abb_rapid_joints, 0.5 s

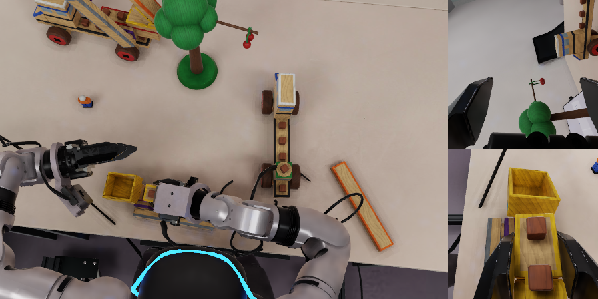R joints -57 -27 55 -31 45 54 1, 210 111 75, 19 83 -52, 98 -11 19, 31. L joints -57 90 -58 16 63 -62 68, 257 151 197, 26 -97 0, 24 6 -97, 79. Camera 75 -31 917, 27 2 -96, 9 -100 0
T_ROB_R: MoveAbsJ [-56.6,-27.3,55.5,-30.6,45.4,54.2,1.3], vmax, fine, tool0;
T_ROB_R: g_MoveTo 31.4;
T_ROB_L: MoveAbsJ [-56.8,90.1,-57.6,16.5,63.2,-61.6,68.3], vmax, fine, tool0;
T_ROB_L: g_MoveTo 79.4;

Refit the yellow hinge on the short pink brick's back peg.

T_ROB_R: MoveAbsJ [-55.9,-27.3,56.0,-30.4,44.6,52.7,1.3], vmax, fine, tool0;
T_ROB_R: g_MoveTo 0.0;
T_ROB_L: g_MoveTo 80.5;
